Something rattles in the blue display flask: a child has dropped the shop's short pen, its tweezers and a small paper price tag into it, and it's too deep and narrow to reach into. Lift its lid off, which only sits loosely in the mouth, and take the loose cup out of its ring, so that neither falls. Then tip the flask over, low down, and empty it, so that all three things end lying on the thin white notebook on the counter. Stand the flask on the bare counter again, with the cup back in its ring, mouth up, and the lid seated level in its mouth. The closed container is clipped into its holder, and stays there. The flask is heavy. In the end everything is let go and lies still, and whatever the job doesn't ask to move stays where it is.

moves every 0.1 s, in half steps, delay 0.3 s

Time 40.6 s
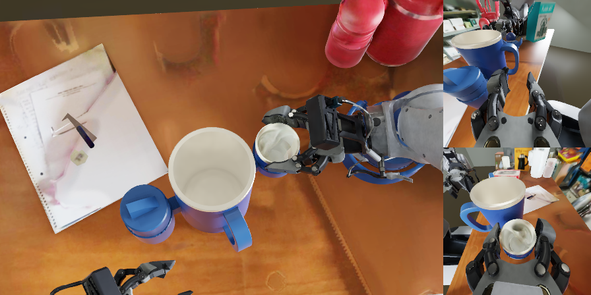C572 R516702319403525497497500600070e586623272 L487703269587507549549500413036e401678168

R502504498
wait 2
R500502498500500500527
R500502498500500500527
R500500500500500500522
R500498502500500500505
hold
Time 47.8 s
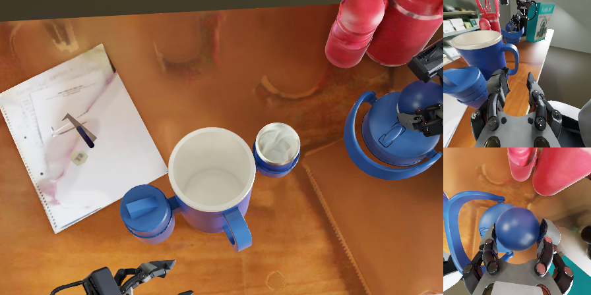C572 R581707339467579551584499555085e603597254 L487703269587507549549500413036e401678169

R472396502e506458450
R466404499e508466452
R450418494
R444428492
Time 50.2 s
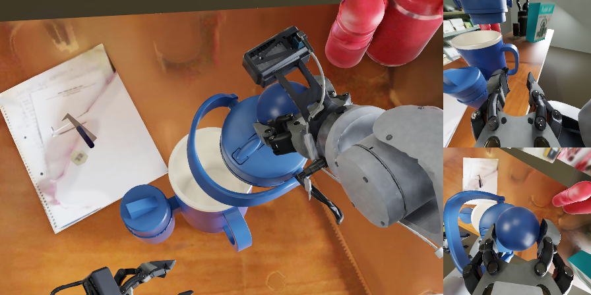C572 R519669319468578553584499554085e587574241 L487703269587507549549500413036e401678169

R462498493
R468496496
R476496498e495506512
R482500501e497508512
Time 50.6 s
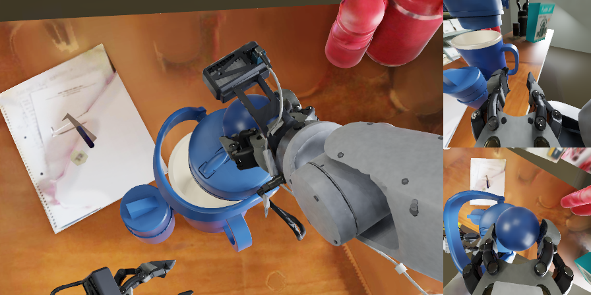C572 R510670315467578553584499554085e583574243 L487703269587507549549500413036e401678169

R484502501
R486502503
R484504501
R484504501
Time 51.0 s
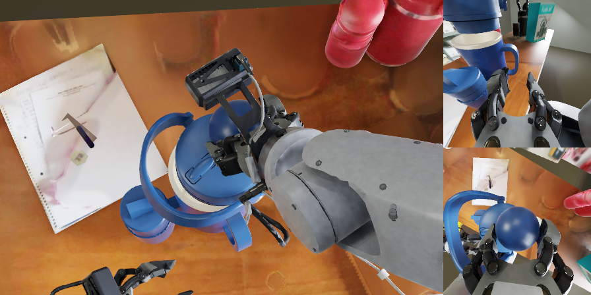C572 R506671314467579552584499554085e581575245 L487703269587507549549500413036e401678169

R488502503
R494496504
R496494506
R496494506
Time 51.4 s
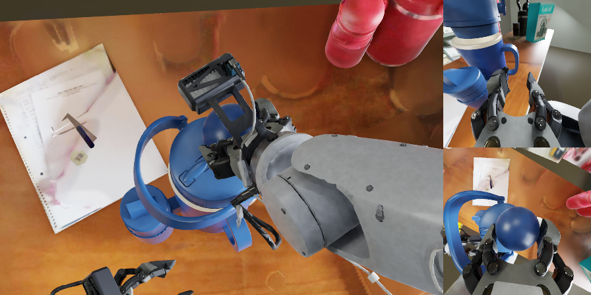C572 R504673313467578553584499554085e579576247 L487703269587507549549500413036e401678169

R496494504
R496494504
R498494504
R498496504
R498496502
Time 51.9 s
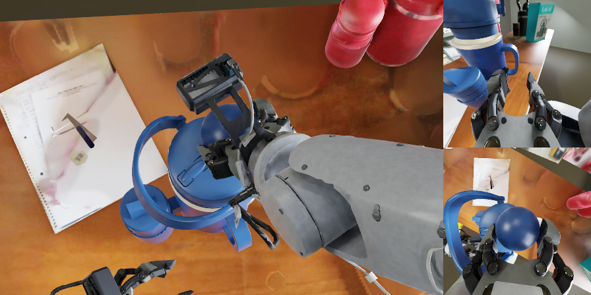C572 R503673313467578553584499554085e579576247 L487703269587507549549500413036e401678169

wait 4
R500510502
R500518502
R502526500
R502530498
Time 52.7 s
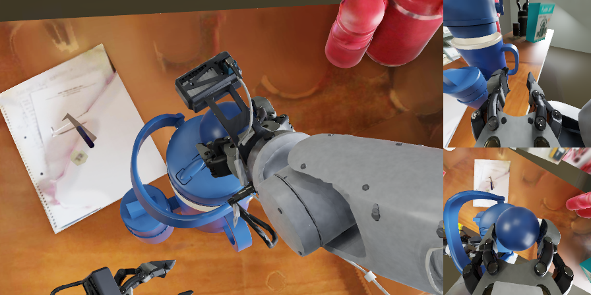C572 R503672314466578553584499554085e578576247 L487703269587507549549500413036e401678169

R502530498
R502530496
R502530498
R504534496
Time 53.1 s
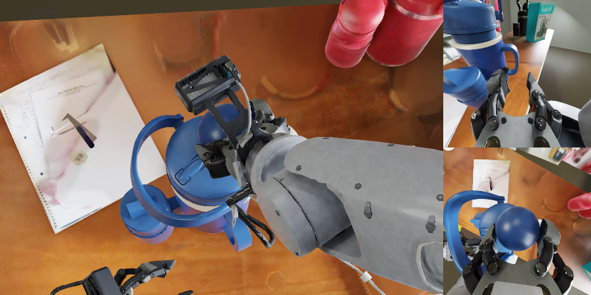C572 R502676314466577554584499554085e577578249 L487703269587507549549500413036e401678169

R502522496e505514514
R502510496e507510509
R500504496
R502504496
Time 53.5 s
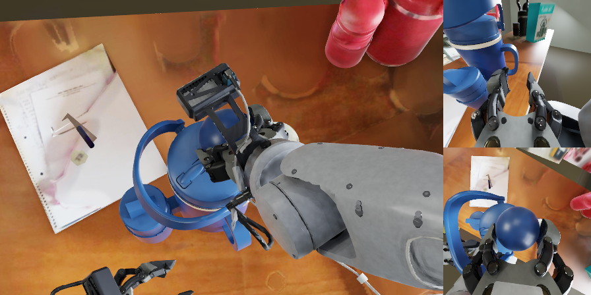C572 R502680314467577554584499554085e576580252 L487703269587507549549500413036e401678169

R502504496498500500524
R502504496498500500524
R500504498498500500520
R502504498
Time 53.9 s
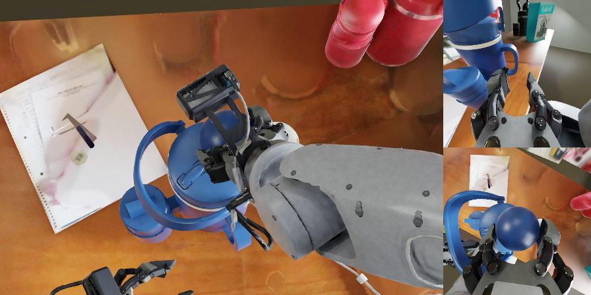C572 R502681314467577554584499554085e577580252 L487703269587507549549500413036e401678169

hold
hold
hold
R502470496
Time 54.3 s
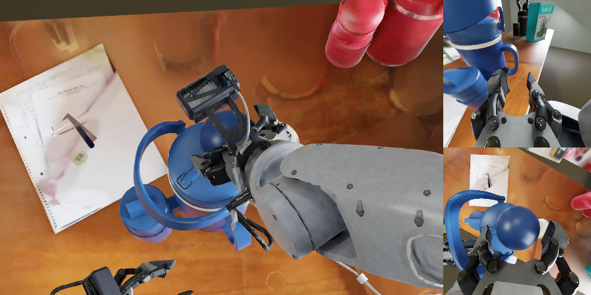C572 R502681314467578553584499554107e577581253 L487703269587507549549500413036e401678169

R504438494
R504414496
R504414496
R504414496e537484465
R504414496e539490467
R500444502
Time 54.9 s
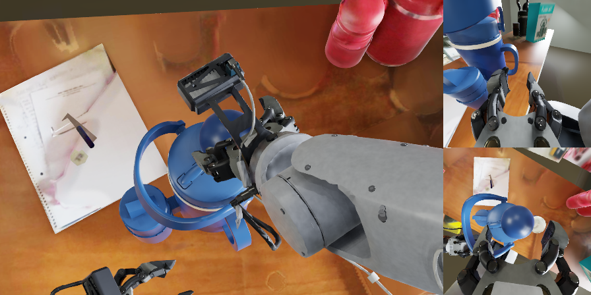C572 R504672313467579552584499554107e580577247 L487703269587507549549500413036e401678169

R500476504
hold
hold
hold
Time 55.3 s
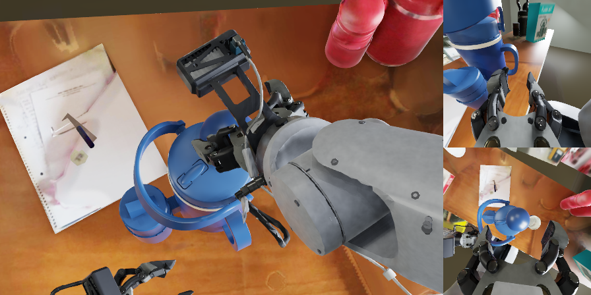C572 R504658312466578553584499554107e586574241 L487703269587507549549500413036e401678169

hold
hold
hold
hold
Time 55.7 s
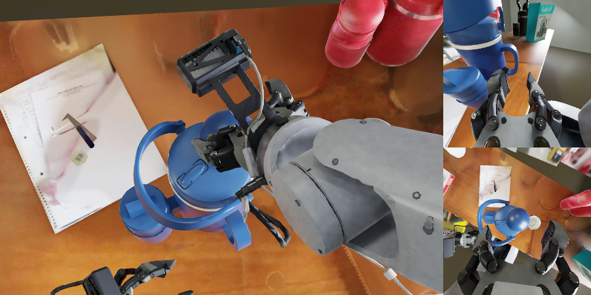C572 R504657312466578553584499554107e586574241 L487703269587507549549500413036e401678169

hold
hold
hold
hold
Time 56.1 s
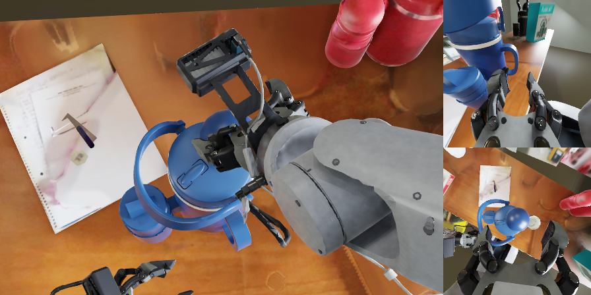C572 R504657312466578553584499554107e586574241 L487703269587507549549500413036e401678169

hold
hold
hold
hold
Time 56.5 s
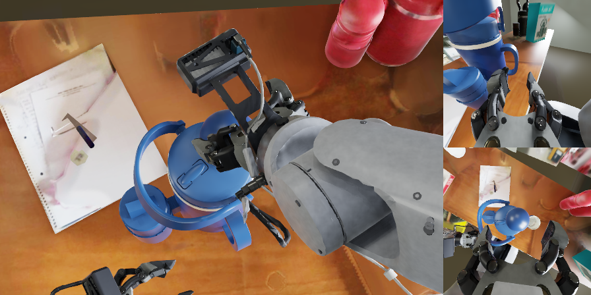C572 R504657312466578553584499554107e586574241 L487703269587507549549500413036e401678169

done
